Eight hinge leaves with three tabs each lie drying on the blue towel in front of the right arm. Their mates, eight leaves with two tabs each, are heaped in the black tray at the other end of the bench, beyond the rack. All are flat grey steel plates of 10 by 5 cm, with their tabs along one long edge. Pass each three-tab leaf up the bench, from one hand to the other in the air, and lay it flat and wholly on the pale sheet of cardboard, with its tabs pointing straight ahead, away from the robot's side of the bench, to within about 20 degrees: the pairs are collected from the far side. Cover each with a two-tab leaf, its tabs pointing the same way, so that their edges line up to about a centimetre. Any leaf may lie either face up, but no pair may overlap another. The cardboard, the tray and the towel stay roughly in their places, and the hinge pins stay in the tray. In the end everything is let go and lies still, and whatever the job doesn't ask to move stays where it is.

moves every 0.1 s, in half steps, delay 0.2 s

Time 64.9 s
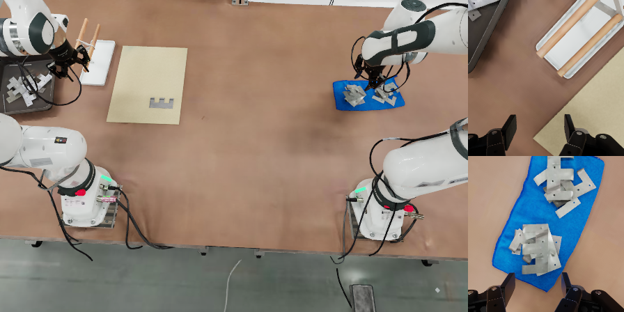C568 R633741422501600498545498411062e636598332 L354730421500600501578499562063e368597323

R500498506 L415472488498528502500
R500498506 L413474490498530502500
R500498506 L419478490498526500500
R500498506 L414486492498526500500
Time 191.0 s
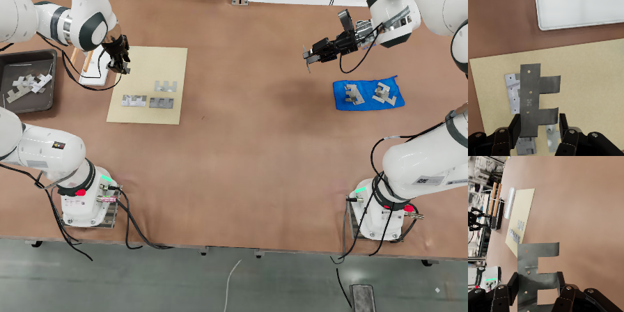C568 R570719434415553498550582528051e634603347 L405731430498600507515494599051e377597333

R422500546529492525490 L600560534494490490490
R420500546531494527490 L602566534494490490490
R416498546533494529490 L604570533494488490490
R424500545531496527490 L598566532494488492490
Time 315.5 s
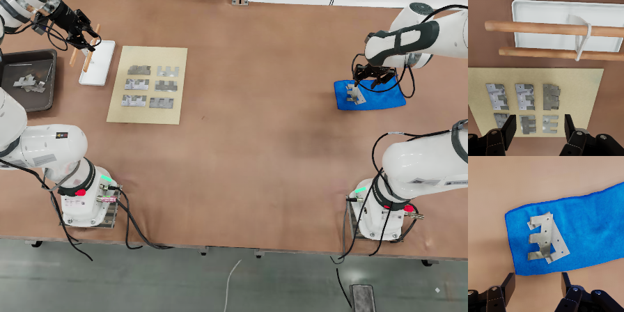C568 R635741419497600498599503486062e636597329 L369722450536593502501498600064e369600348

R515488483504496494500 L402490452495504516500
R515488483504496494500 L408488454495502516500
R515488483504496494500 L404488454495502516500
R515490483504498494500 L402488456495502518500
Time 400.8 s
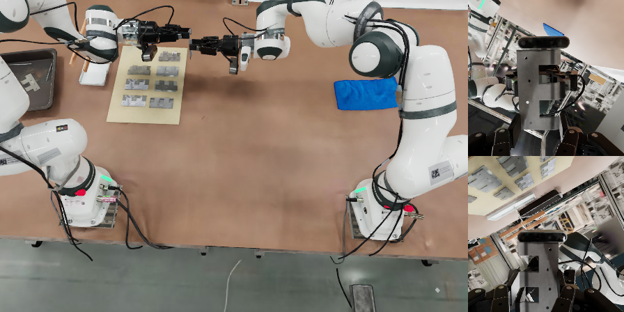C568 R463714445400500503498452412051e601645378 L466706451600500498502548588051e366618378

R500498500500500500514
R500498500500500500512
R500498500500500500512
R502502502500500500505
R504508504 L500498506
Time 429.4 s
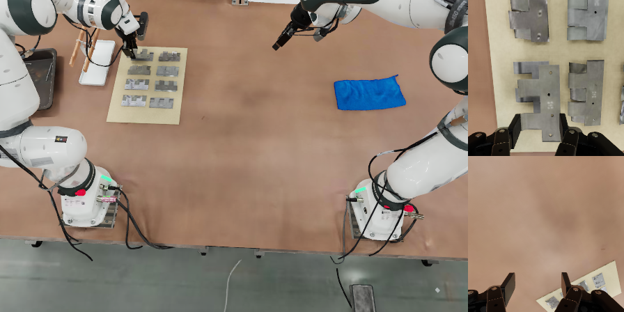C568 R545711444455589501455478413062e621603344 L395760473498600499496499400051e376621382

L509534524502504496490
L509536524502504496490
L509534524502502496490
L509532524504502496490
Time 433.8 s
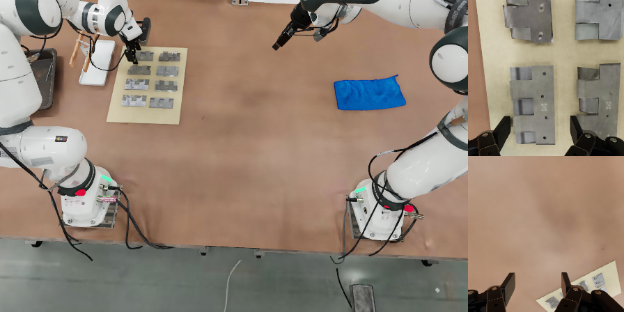C568 R545711444454589501455478413062e621603344 L397767475500600500494500400077e376624385

L500490500
L500490500
L500490500
L500490500
L500470500
L500452500
L502424498
L502402492
L503384480
L507374470
L512370455
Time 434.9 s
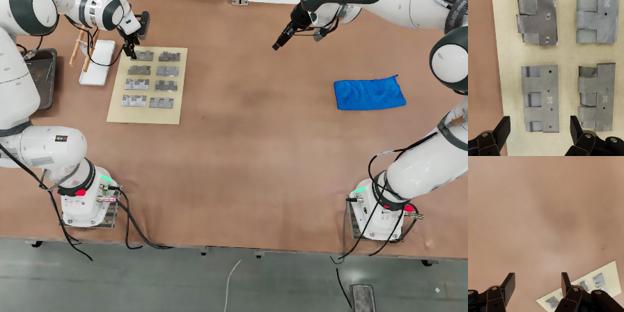C568 R545711444454589501455478413062e621603344 L397755476499600501494501400077e376619380

L518372445
L519378437
L521380433
L521388433
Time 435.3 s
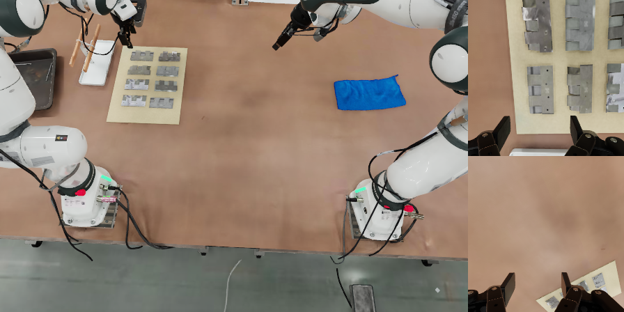C568 R545711444454589501455478413062e621603344 L399736472499600501494501400077e376611370

L519394435
L519404439
L517412441
L518422447
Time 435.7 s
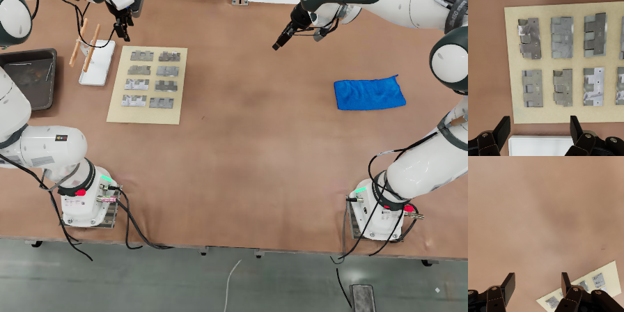C568 R545711444454589501455478413062e621603344 L402723466498600501494501400077e377605360

L518428451
L516438457
L516444461
L513462467
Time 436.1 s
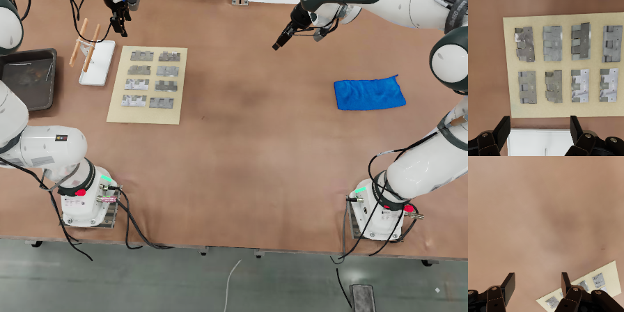C568 R545711444454589501455478413062e621603344 L404712461498600501494501400077e377602352

L511476473
L509488480
L509492482
L511492483
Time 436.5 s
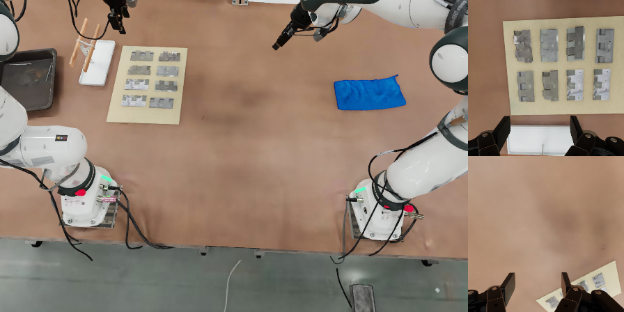C568 R545711444454589501455478413062e621603344 L404708460498600501494501400077e378600349

L511490485
L511490485
L511490485
L511490485
L511490485
L511490485
L507490488
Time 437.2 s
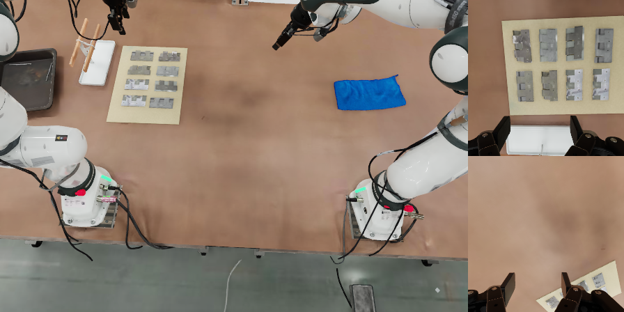C568 R545711444454589501455478413062e621603344 L404709459498600500495500400077e378600348

L504492490
L500494494
L498498496
hold
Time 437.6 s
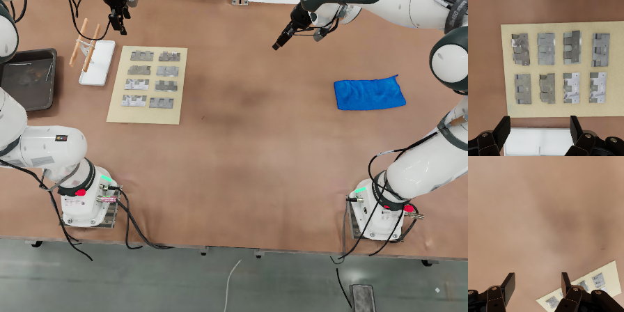C568 R545711444454589501455478413062e621603344 L406707458499600500495500400077e378600348

hold
hold
hold
hold
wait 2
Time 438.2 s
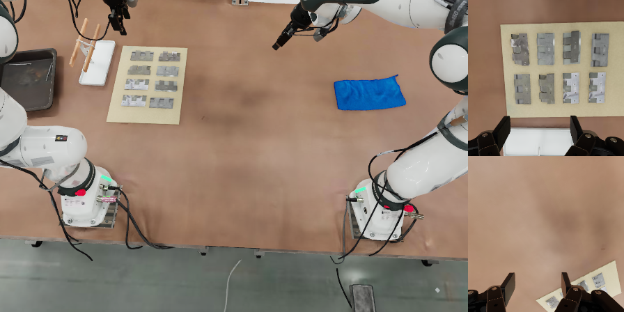C568 R545711444454589501455478413062e621603344 L405708458500600499495499400077e378600347

hold
hold
hold
hold
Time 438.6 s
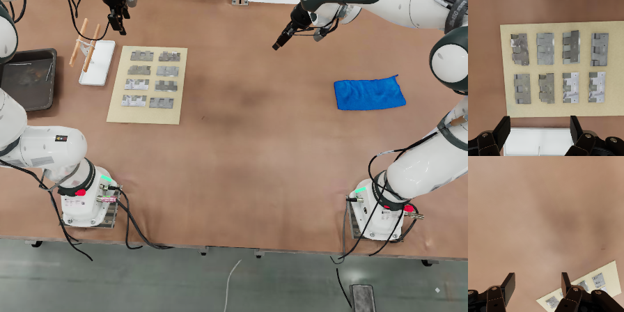C568 R545711444454589501455478413062e621603344 L405707457500600500495500400077e378600347

hold
hold
hold
hold
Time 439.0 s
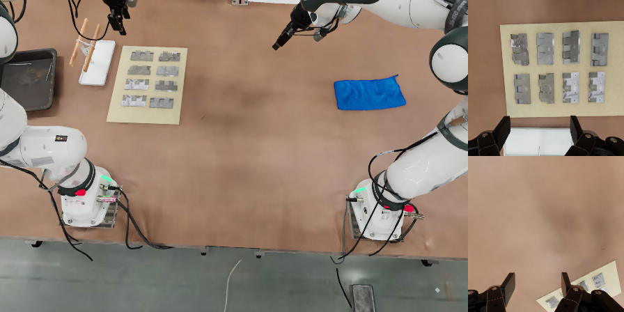C568 R545711444454589501455478413062e621603344 L405707457500600500495499400077e378600347

done
